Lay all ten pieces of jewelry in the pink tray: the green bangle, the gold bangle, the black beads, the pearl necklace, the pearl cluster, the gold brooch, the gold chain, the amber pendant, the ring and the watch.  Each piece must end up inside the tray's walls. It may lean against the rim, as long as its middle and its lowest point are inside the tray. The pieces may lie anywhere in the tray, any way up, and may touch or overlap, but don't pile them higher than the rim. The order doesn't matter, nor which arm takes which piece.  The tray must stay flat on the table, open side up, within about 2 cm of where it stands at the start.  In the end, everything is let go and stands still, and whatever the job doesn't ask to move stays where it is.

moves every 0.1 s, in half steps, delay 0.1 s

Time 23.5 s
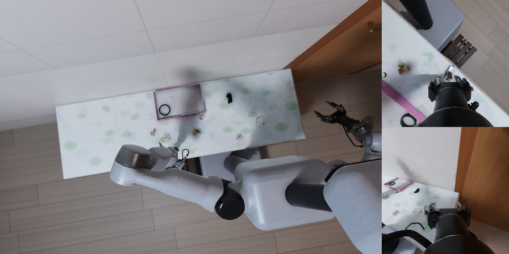C585 R678765304456562565584503554088e692709167 L474818234501600500440500420052e452654233

L496512501
L496506503500500502495
L494502503500500502495
L496502503500500500492
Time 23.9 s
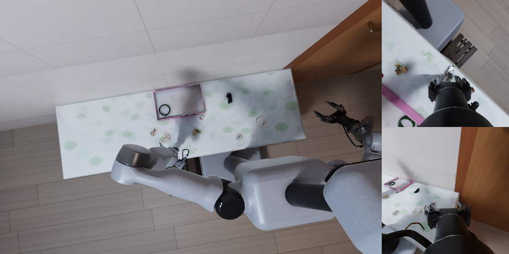C585 R678765304456562565584503554088e692709167 L474821234500600500440500420050e452657233

L496500503500500500492
L496500503500500502492
L498500502500500500492
L500500502500500500492
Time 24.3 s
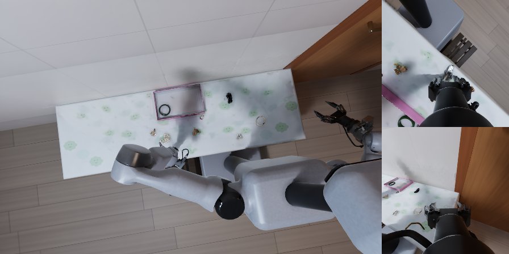C585 R678765304456562565584503554088e692709167 L474821234500600500439500420040e452657233

L498500502500500500492
L498500502500500500492
L498500500500500500495
L498500500500500500495
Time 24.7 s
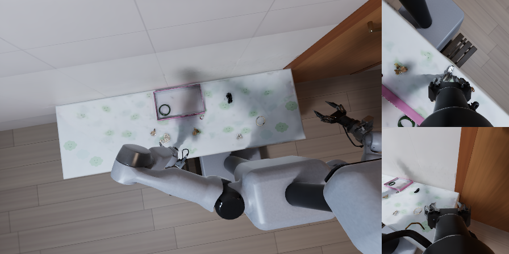C585 R678765304456562565584503554088e692709167 L474821234500600500439500420037e452657233

L498492500500500500506
L498482500
L502474500
L507470497
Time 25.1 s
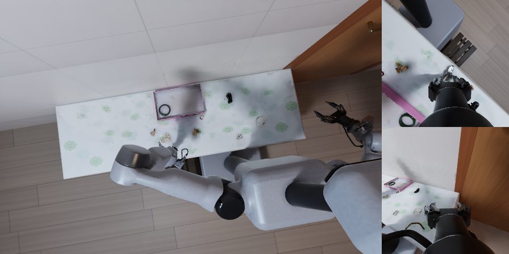C585 R678765304456562565584503554088e692709167 L473819235499600500439500420037e452655232

L506468497
L506480497
L506480499
L506474497
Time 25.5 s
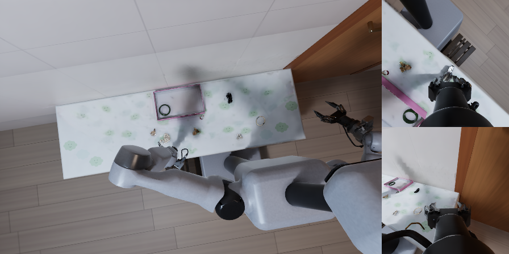C585 R678765304456562565584503554088e692709167 L473814235499600500439500420037e454649232

L506468497
L506468497
L506482497
L506494497e498494490
